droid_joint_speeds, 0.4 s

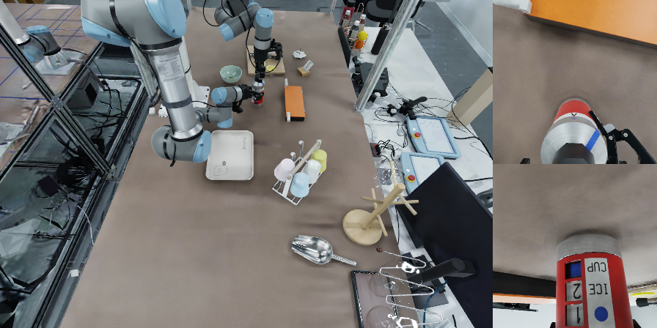R joints 13 -58 76 -6 64 -156, 415 14 85, 62 67 -42, -73 68 1, 68. L joints -31 -144 -95 -74 -114 281, 413 10 178, -5 -1 -100, 20 -98 0, 81. Camera 413 -1138 1000, -3 58 -81, 100 6 0

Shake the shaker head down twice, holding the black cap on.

[0.00, 0.00, 0.00, 0.00, 0.00, 0.00, 0.68, 0.00, 0.00, 0.00, 0.00, 0.00, 0.00, 0.84]
